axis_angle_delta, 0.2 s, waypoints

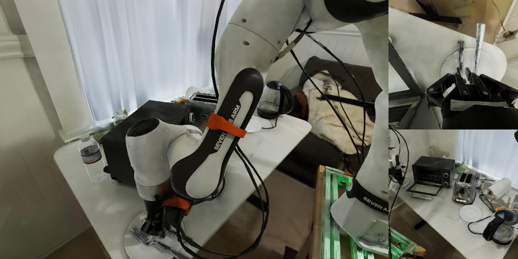R 470 313 21, -7 -1 -100, -6 100 0, 22. Camera 230 553 563, 44 -73 -52, -85 -52 2

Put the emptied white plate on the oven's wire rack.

position: -0.1 -0.4 3.8; rotation: -0.97 0.22 0.12 0.5; gripper: 2.2
